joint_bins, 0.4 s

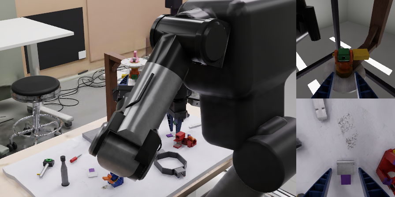R joints -62 -49 82 -80 -71 60 75, 369 -194 18, 0 0 -100, -92 39 0, 46. L joints -4 44 -45 -110 -150 30 93, 360 30 307, 66 -71 24, 74 68 -1, 33. Camera -554 884 768, 65 -65 -40, -71 -70 0

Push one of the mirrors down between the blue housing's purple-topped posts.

129 129 128 131 128 127 127 105 128 128 128 128 128 128 128 82
